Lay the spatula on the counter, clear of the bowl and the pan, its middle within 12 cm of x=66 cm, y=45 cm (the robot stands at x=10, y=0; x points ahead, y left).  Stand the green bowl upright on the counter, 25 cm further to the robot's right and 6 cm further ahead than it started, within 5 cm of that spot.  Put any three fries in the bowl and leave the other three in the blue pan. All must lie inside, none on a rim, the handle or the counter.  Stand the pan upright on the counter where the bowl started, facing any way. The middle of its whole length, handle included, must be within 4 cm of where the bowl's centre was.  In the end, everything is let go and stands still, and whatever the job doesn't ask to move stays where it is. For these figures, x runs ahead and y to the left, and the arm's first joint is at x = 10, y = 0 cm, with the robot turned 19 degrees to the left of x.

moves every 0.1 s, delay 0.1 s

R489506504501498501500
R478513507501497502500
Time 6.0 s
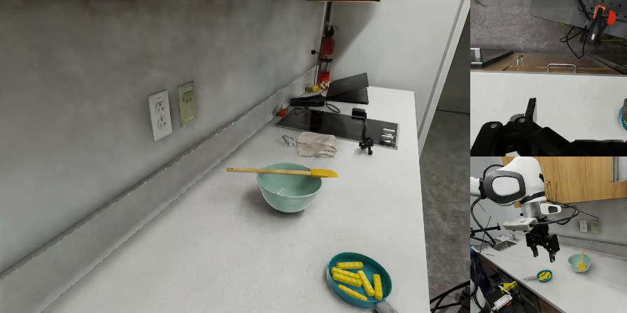C528 R628541382506600500456502410088e685456282

R467520511502495503495
R459525513501494503495
R456527514501494504493
R455527516501494504500
R455526516501494504495
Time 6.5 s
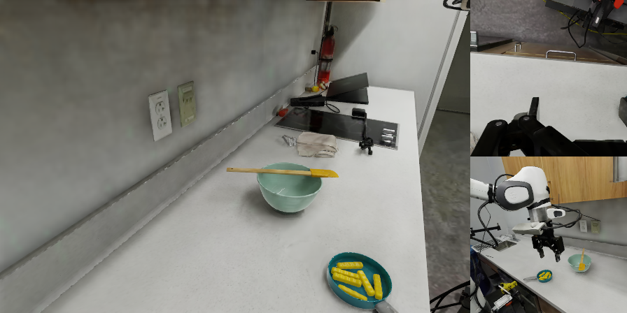C528 R617547385503600502462503408081e681454287

R456525517501493504500
R456524517502493505495
R456523519502493505500
R456523520502493505494
R456522520501493504500
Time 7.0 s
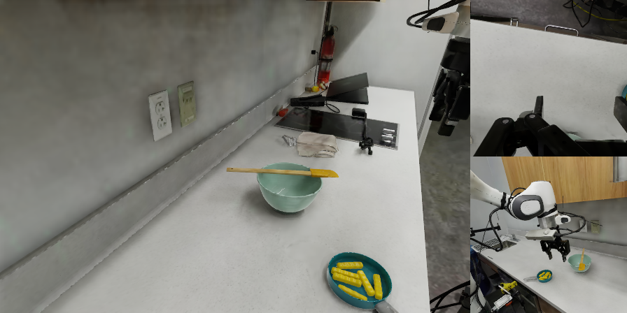C528 R601558390498600505469504405074e671450298

R455523521501493504494
R455523522501492504500
R455523523502492504495
R455524523502492504500
R455524523502493504494
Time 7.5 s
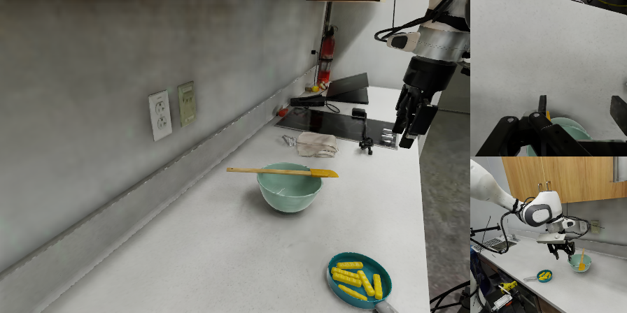C528 R586567394493600507477505403065e659450308

R455524522502493504500
R455524523502493504494
R455524523502493504500
R455524523502492504495
R456523523503492504500
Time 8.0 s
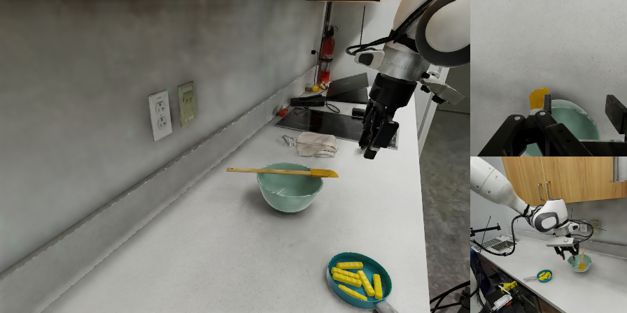C528 R571576399488599507484505401059e645452316

R465517519502494503500
R468515517502495502500
R471513515502495503500
R472511514502496503500
R475510513502496503500
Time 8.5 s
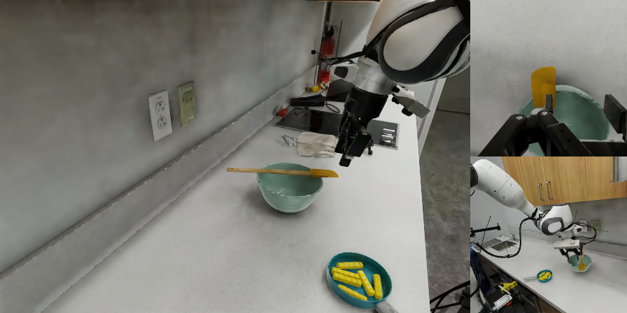C528 R561582402485599508490507401057e635455321

R481506511502497502500
R483505510502497502500
R484503509501497502500
R484503509501497503500
R484503509501498503500
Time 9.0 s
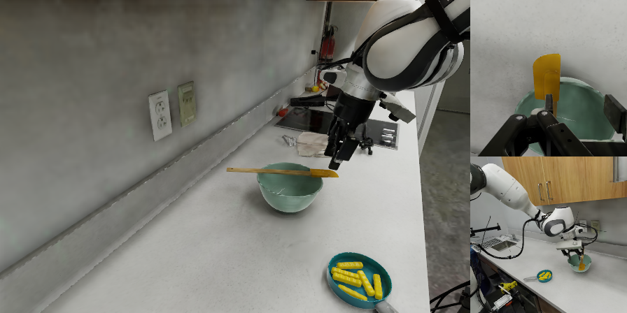C528 R556585404484598508492507401057e630457323

R485504509501498503500
R486504509502498502500
R488503508502498502500
R490501508501498502500
R492500507
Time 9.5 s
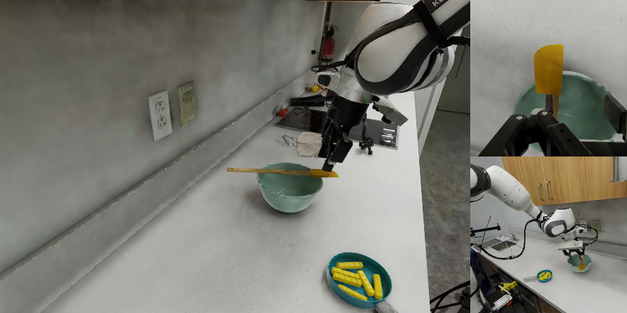C528 R554586405484598509493508401057e628459324

R493499507
R494498506
R495498505
R496499505
R498500504
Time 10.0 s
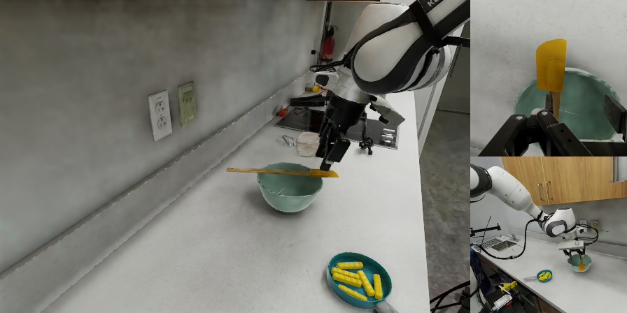C528 R552586406482598509494508400057e627459325

R499500503
hold
hold
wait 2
R490510503499500497500
R479519507497500494500
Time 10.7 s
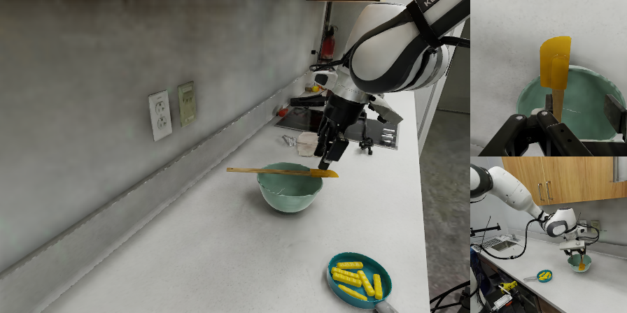C528 R552586407482598509495508400057e625460326

R480519507497500493500
R474516509495501490500
R470509511494502488500
R476502510495502489500
R476503511496502489500
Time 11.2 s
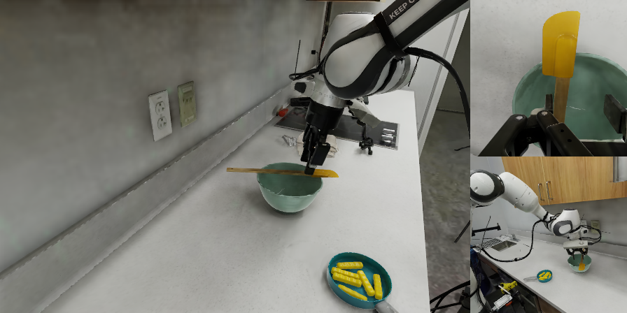C528 R542591409488599504497503400057e618466330

R481506511496502488500
R484508510496502488500
R488511508498502490500
R493513507500502492500
R497512504500502493500
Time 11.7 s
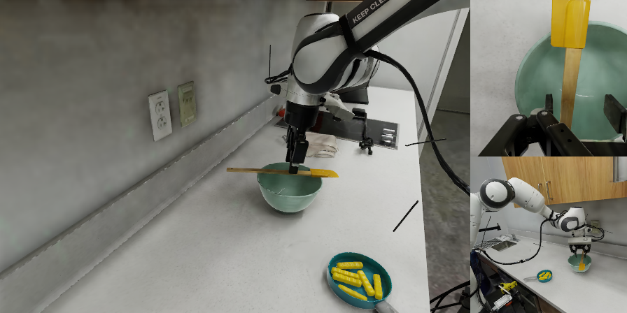C528 R535594412495600499497499400057e610473334

R501508502500502494500
R502505501500502495500
R503504500501503495500
R504505500501503495500
R504506499501502496500
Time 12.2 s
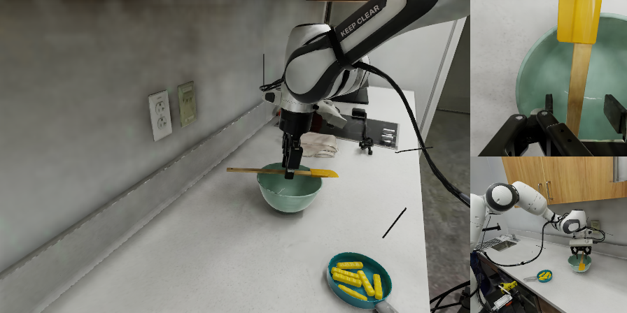C528 R534598412496600499497499400057e608477336

R504504500501502496500
R503502500501502496500
R502499501501502496500
R502498501501502497500
R502497501501502497500
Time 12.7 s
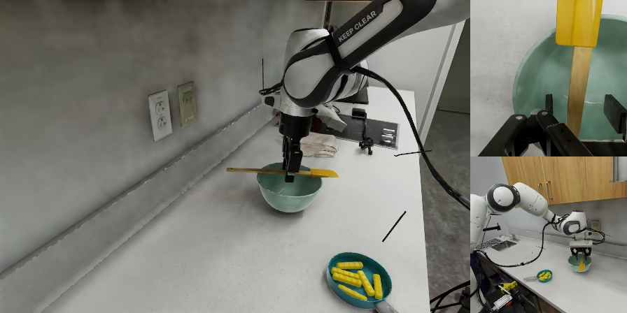C528 R534600412497600499497499400057e607477336

R503497500501502497500
R503498500501502497500
R503498499501501497500
R502499498
R502499498
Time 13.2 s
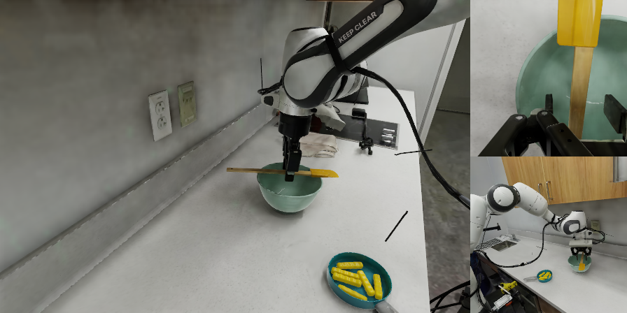C528 R535599412499600500496500400057e607478336

R501499499
R502499500
R502499501
R502499501
hold
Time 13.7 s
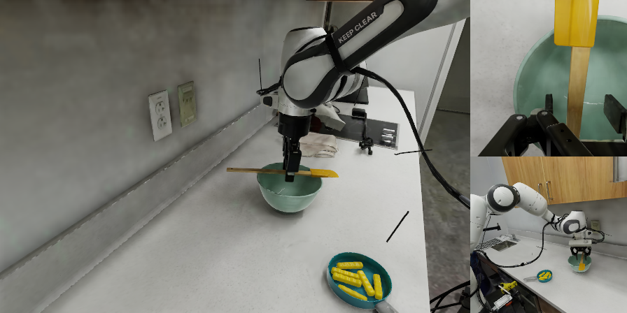C528 R535599412500600500495500400057e607478336

hold
hold
hold
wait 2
R501500500499500500460
R501500500499500500460
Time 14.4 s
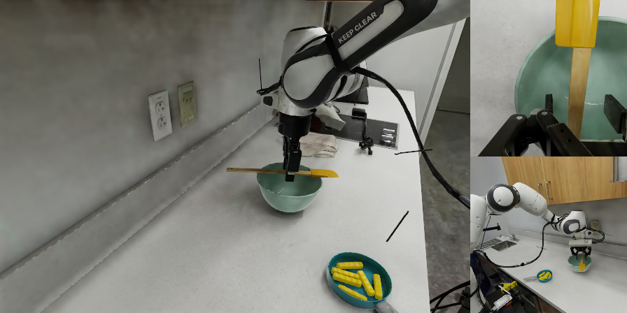C528 R535599412500600500495500400056e607478335

R500500500500500500460
R499499500500500501460
R499499500500500501464
R499499500500500501473
R499499500500500501483
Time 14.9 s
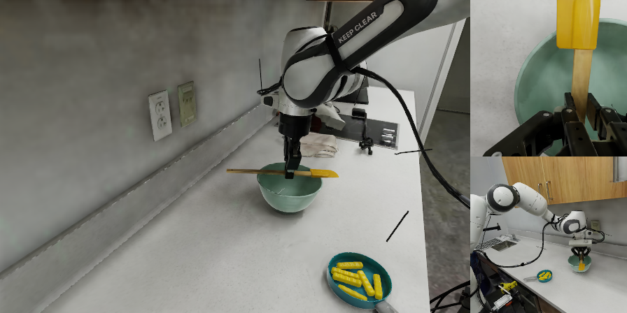C528 R535599412501600500495500400016e607477335

R499499500500500501484
R499499500500500501484
R499499500500500501484
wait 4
R495490495500499501490
R490481489500497501490
R482481479500496500490
R476484469499495499490
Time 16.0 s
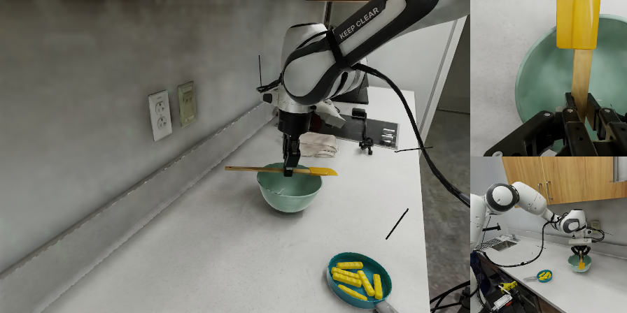C528 R533596411499600501497501400016e607477334

R474491462499494498490
R474497461499495498490
R475501462500496497490
R477502464500496497490
R477501465501496496490
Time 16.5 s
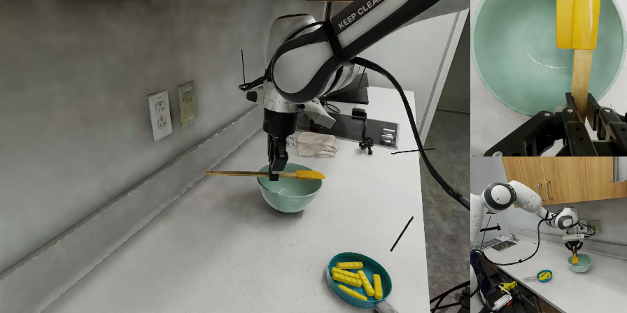C528 R521594397497600499505499400016e606475330

R476501466501497497490
R475500466501497497490
R475501467501497497490
R474502468501497496490
R474504468501497496490
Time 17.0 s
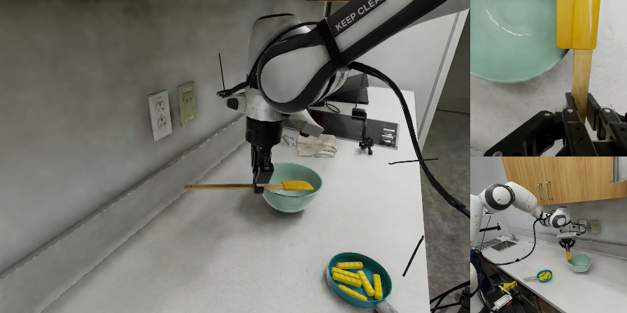C528 R511593383497600499511499401016e603476326

R474511469501497496490
R474518471501497496490
R475527474501497496490
R476534477502497496490
R476538479502497496490
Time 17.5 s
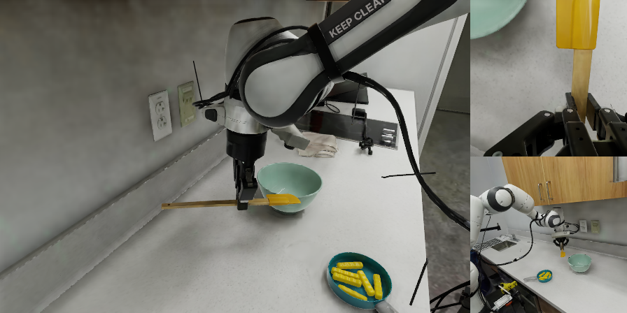C528 R503595372497600498516498401016e600478323

R475540480502497497490
R474540481503498498490
R474537484503498499490
R478531489503499499490
R482529493503499499490
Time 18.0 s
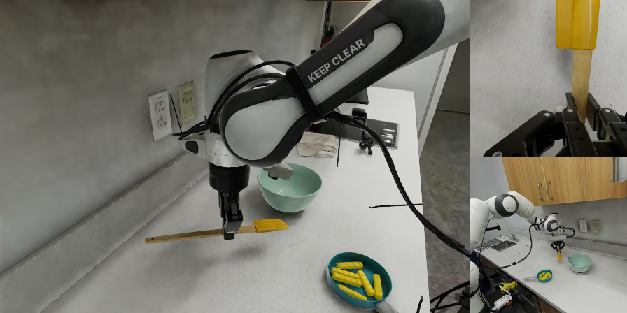C528 R496607361499600497521497402016e593485321

R486526497503500499490
R488525499503500499490
R489523499503500499490
R491522500503501499490
R492520501503501499490
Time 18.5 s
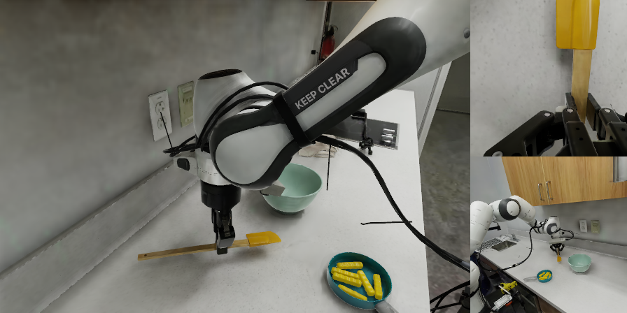C528 R493613359500600497522497403016e590490321

R493520502503501500490
R494519502503501500490
R494520502503501500490
R495517501503501499490
R495514501503501499490
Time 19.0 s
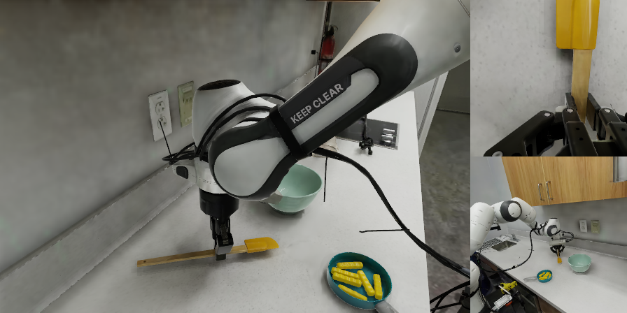C528 R493616359499600497522497403016e589492321

R495511502503501499490
R495509502
R495509502
R495509502
R496509501
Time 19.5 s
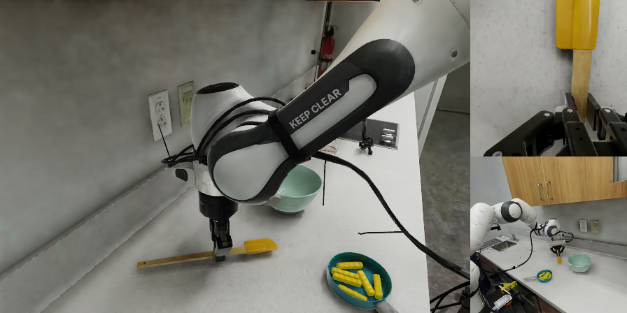C528 R492617359500600499522499402016e589493321

R497507501
R498504501
hold
hold
hold
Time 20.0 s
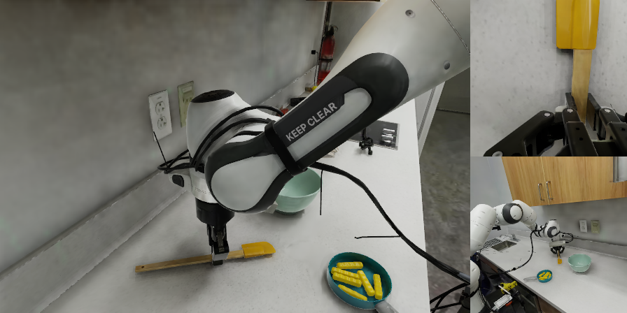C528 R491619359500600500521500402016e587495321

R501499501
R501499500
R501499500
R501499501
R501499501
R501499500
R501499500
R501499500
R501499500
R501499500
R501499500
R501499500
R501499500
R501499500
R501499500500500500516
R501499500500500500516
R501499500500500500516
R501499500500500500509
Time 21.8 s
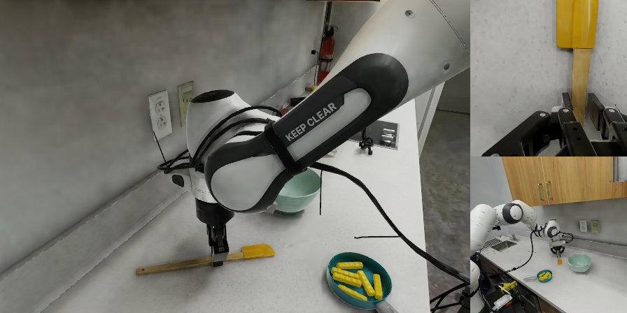C528 R491619359500600500521500402027e587495321

hold
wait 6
R503487499500503500500
R504475499499505500500
R515468497499509500500
R527466494499512499500
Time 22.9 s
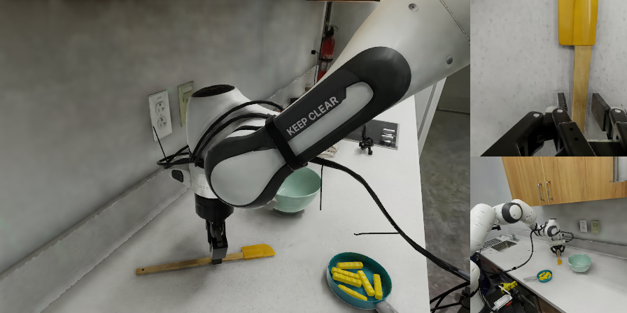C528 R490615361498600501518501402032e589492321

R541475489499513498500
R550484486499512498500
R554491484499512499500
R554496484499512500500
R554497484499512500500
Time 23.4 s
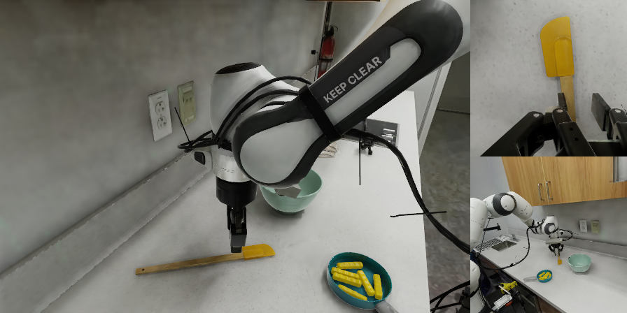C528 R505609359501600501505501400032e597480319

R553496484499512501500
R552494484499512501500
R551493484499512502500
R550492484499512502500
R550492485500512502500
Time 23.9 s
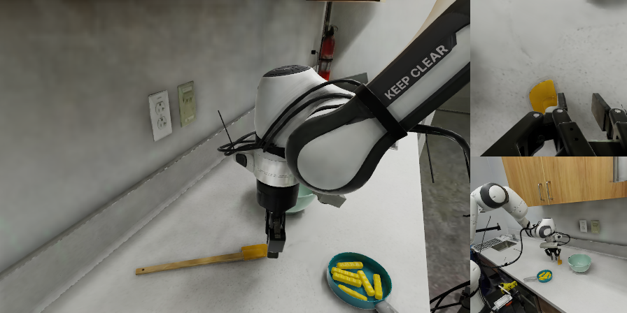C528 R521609356501600500493500400032e604471316

R549493485500512502505
R549493485500512502505
R548493486499512502505
R548492486499512502500
R547492487500512502500
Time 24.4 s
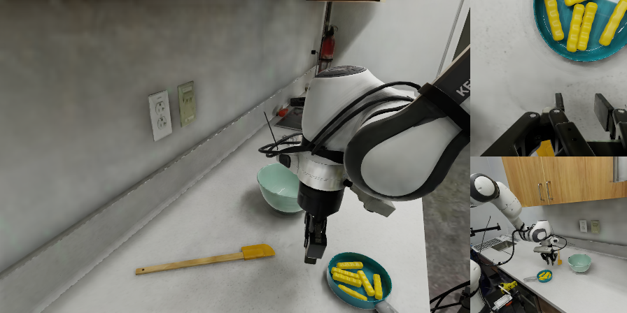C528 R541608353502600500479500402038e615463314

R544491488500511502500
R532492489500509502500
R526495491500507502500
R521499493500507502500
R519502495501506501500
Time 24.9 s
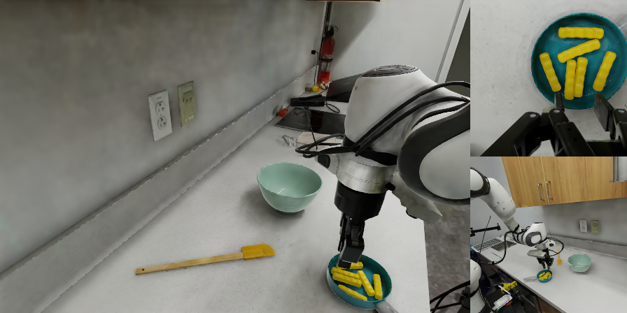C528 R554607350501600499470500405038e623458312

R516503496501506501500
R509504498501504501500
R503504499501503502500
R499505500
R497507501
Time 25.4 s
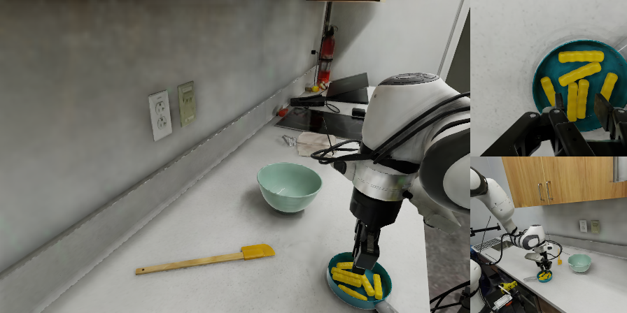C528 R560610349501600500466500406038e625457312

R496509501
R495510501
R494509501
R493508501
R493506501
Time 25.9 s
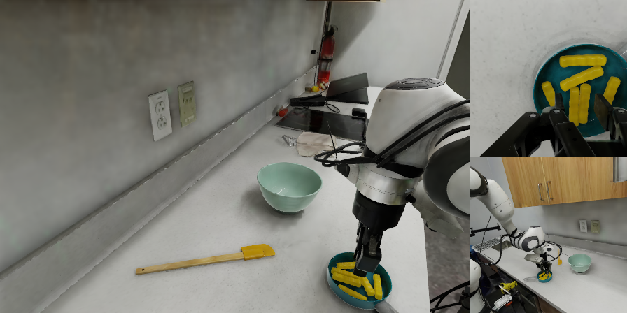C528 R560611349501600500465500406038e624457312

R493505501
R493505501
R493505501
R493504501
R494503501
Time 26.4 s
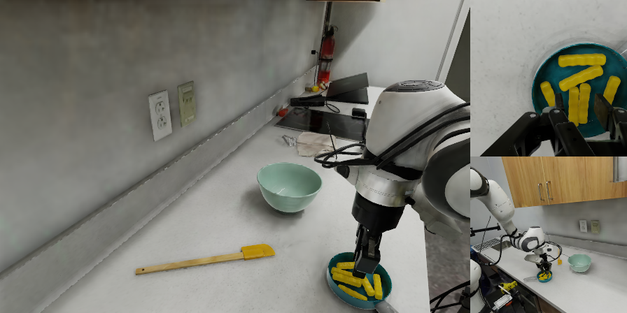C528 R560612348500600500464500407038e623458312

R495502502
R496501502
R498500502
hold
hold
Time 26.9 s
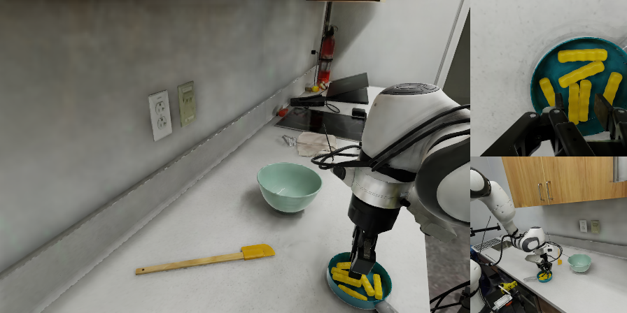C528 R558613349499600500465500406038e622459313

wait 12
R500501498499500499492
R499503497499501499492
R498504496499501499493
R496506495
R496508494
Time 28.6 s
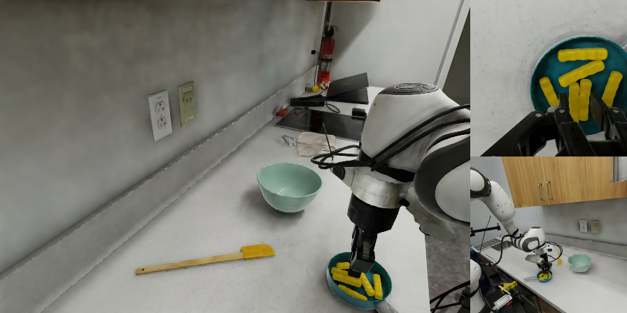C528 R558613349499600500464500407029e621459313

R495509494
R495508495
R495507497
R495505498
R494504499
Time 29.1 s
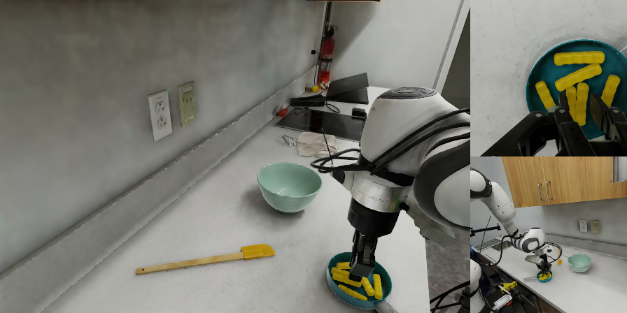C528 R559614348500600499464500407029e620459313

R494504499
R494504499
R495504499
R497503499
R499502500
hold
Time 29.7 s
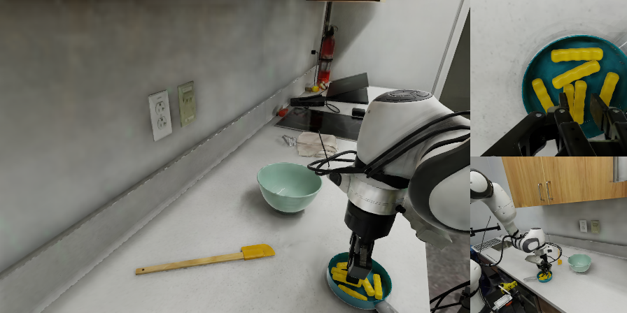C528 R557615347500600499464500407029e619460313

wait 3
R500501501
R500503501
R500505501
R500507501
R500508501
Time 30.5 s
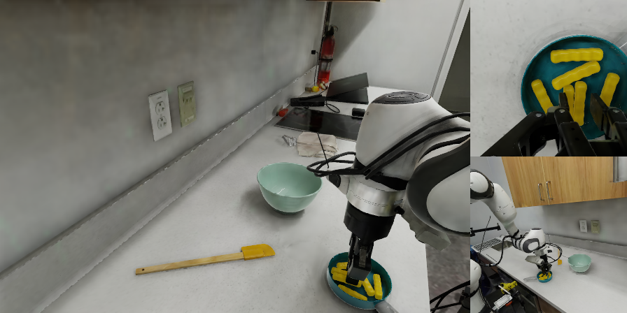C528 R557616347501600499464499407029e618460313

R500509502
R499507503
R499505503
R499503503
R499502503
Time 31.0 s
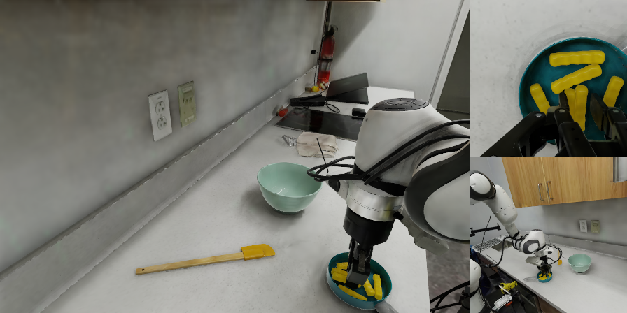C528 R557618347501600499463500407029e617461313

R499501503
R499501503
R500501502
hold
hold
hold
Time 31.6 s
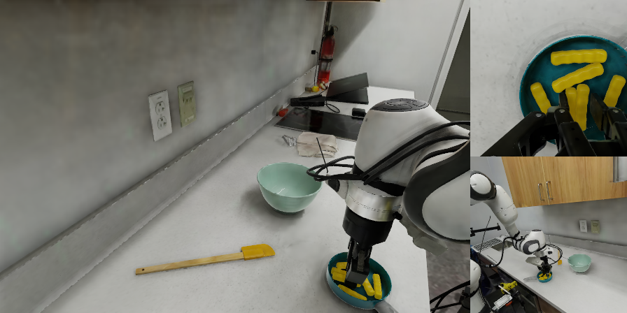C528 R557618347500600499464500407029e616462314

hold
hold
R500500500500500500471
R500500500500500500471
R500500500500500500473
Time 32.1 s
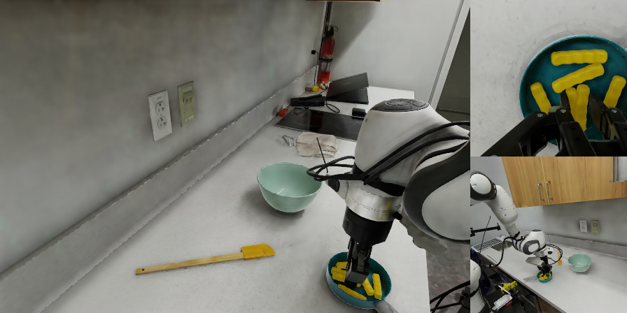C528 R557618348500600499464500407021e617462314

R500500500500500500479
R500500500500500500479
R500500500500500500479
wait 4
R500487501
R500475502
R498463509500503500490
R498453515500505500490
R496453523500509499490
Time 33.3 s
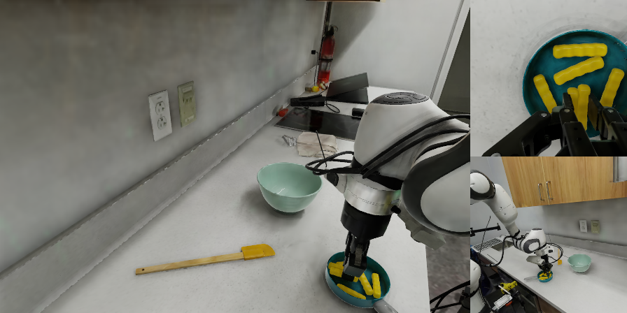C528 R555614350498600500463499407021e619460314

R495456528500511498490
R494462532500513497490
R494468535499514497490
R493472538499514497490
R493473539500514497490
